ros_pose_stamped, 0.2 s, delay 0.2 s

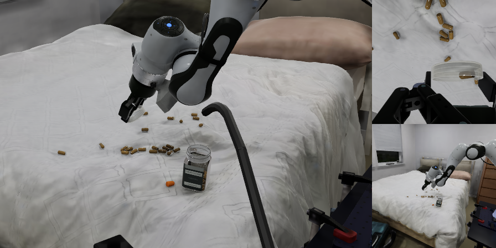R 802 -26 166, 55 -22 -81, -7 95 -30, 66. Camera -73 971 687, 52 -76 -39, -82 -57 0
pose: {position: {x: 0.8018, y: -0.0261, z: 0.1657}, orientation: {x: -0.076, y: 0.947, z: -0.138, w: 0.280}}
gripper: {position: 0.0660}

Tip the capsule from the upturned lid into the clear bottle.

pose: {position: {x: 0.7343, y: -0.0336, z: 0.1835}, orientation: {x: -0.257, y: 0.938, z: -0.105, w: 0.206}}
gripper: {position: 0.0260}
